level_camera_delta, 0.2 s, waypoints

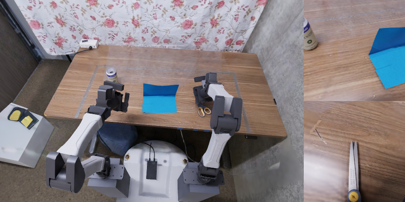R 298 887 605, -8 88 46, 98 -1 19, 48. L -175 766 516, 25 58 77, 95 0 -31, 74. Camera 918, -1 82 57, 100 1 0

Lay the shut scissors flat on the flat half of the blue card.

R499515500497498501501 L500500500499501500499
